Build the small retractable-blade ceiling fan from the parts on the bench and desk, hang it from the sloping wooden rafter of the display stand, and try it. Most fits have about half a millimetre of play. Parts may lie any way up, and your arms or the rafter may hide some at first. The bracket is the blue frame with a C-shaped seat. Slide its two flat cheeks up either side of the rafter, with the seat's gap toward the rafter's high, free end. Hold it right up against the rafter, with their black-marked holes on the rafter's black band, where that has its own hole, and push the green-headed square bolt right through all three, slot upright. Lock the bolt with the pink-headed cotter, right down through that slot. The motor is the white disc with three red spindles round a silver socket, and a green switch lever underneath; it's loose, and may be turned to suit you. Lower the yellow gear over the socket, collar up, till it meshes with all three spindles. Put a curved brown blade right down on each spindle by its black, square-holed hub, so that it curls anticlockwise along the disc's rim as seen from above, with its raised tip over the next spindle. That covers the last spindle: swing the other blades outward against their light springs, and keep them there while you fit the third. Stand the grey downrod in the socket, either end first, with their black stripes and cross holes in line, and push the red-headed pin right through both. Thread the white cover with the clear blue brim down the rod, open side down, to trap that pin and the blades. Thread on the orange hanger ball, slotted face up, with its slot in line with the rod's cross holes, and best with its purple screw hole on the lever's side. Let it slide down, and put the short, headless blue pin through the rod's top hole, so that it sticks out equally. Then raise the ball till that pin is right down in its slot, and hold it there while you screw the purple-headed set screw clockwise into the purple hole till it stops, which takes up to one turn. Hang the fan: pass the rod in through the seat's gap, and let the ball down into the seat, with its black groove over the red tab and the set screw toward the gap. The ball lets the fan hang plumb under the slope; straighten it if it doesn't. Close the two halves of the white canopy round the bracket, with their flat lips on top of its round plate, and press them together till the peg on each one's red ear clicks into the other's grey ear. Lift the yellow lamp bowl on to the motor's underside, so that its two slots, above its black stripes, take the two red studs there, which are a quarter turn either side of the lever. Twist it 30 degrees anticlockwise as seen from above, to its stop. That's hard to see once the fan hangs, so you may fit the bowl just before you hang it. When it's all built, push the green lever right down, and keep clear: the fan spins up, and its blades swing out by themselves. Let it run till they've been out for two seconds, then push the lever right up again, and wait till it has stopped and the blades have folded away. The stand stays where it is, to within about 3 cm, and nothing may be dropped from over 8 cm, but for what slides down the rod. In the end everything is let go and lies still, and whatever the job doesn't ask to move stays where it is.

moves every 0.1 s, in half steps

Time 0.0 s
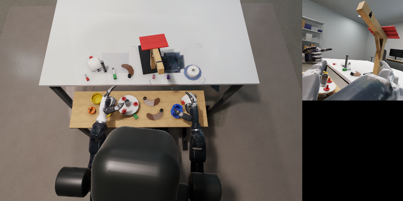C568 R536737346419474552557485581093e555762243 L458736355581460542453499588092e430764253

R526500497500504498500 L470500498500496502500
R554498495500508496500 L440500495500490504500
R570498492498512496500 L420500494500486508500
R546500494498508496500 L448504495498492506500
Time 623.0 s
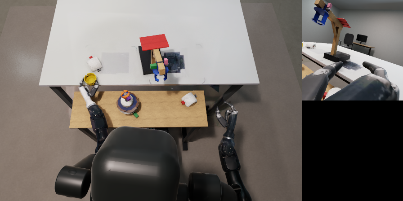C568 R587736341443486581581478554035e595742232 L409765391524500597403498524068e444756285

L500502500500500500460
L500502500500500500460
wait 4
R472504507498496500500
R443510513496492498500
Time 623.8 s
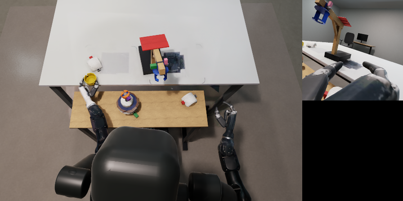C568 R584737341441488580580478555035e594743232 L409765391524500597403498524068e444756286

R425512516496488498500
R425508518498488500500e467530518
R425506518496488500500e465530520
R421508518496486500500
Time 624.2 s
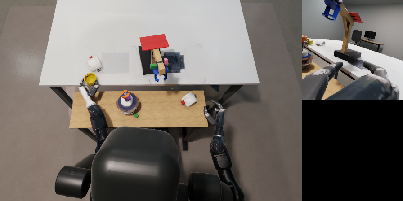C568 R570740344435493576575479562035e590747235 L409765391524499597403498524068e444756286

R421506518496484498500
R421506520496482498500
R423504520496482496500
R421504520496482496500
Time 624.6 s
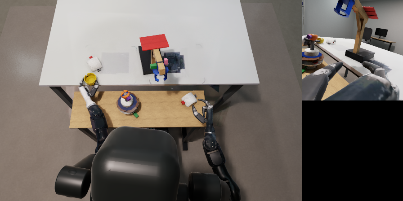C568 R556743347427498569568481571035e587749240 L409765391524499597403498524068e444756286

R421504520496482496500
R421504520494480496500
R423504520494480496496
R423502520496480496500
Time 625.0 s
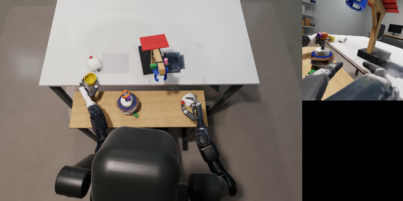C568 R541746349419504559557483580035e585751247 L409765391524499597403498524068e444756286

R421502520496478496500
R421502522494478496500
R423504522494478494500
R423502522494478494500
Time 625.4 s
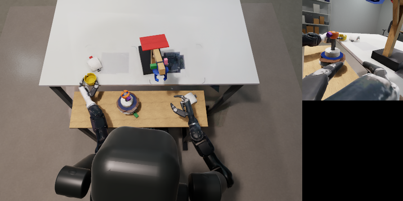C568 R527748352412510546545487589035e582752256 L409765391524499597403498524068e444756286

R423502522494478494500
R423502522494478496500
R421502522494478496500
R449498515496486498500
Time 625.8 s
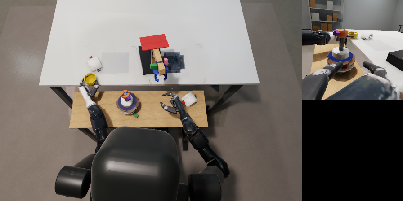C568 R513751355407515533532491594035e579752266 L409765391524499597403498524068e444756286

R449496515496484498500e497486552
R435506515494480494500e495480564
R427506520494478492500
R455492518498486496500
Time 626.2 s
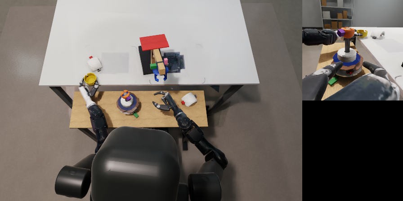C568 R502753357404519521520495598035e577749276 L409765391524499597403498524068e444756286

R449494515498484496500
R435504513494480496500
R421506514492476496500e474474573
R447494513496486498500e487474559
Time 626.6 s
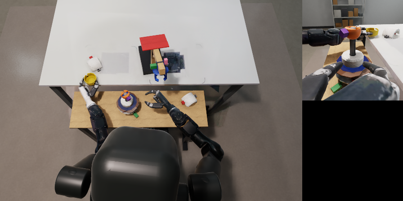C568 R491756358403522507508501600035e573747285 L409765391524499597403498524068e444756286

R449492515500486496500
R443498515498482494500
R437504511494480494500
R444496507496484498500
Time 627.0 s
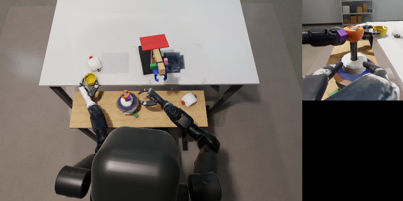C568 R482757360403526497498505600035e569743293 L409765391524499597403498524068e444756286

R454496506498490500500e480478539
R462500502500494500500e486480533
R470496504504496498500
R476494505
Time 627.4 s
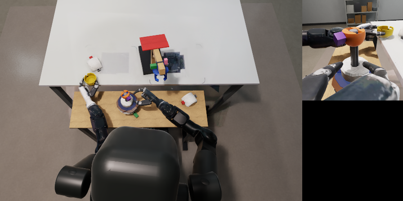C568 R475758360404526492494506600035e565741298 L409765391524499597403498524068e444756286

R478496501500498500500
R480498501e493486518
R482500501500498500500e495482522
R484498505
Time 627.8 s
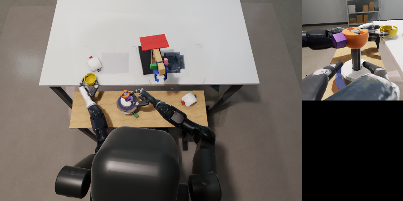C568 R472760359404526491492507599035e563740301 L409765391524499597403498524068e444756286

R486494507502498500500
R490494503
R492496500
R496496500
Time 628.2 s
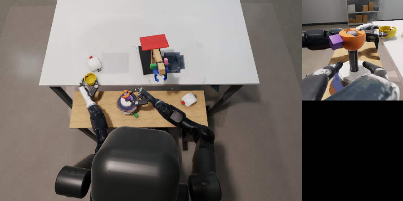C568 R471759360404526491492507599035e563739302 L409765391524499597403498524068e444756286

R496496500
R498496500
R498496500
hold
hold
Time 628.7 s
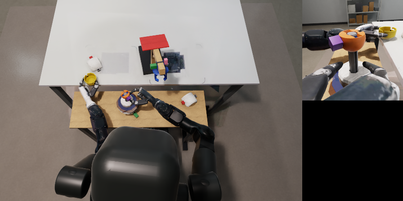C568 R470759360404526490492507599035e562739302 L409765391524499597403498524068e444756286

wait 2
R492502498
R482504499502500498500
R484502499
R486500501
R490502503e497488514
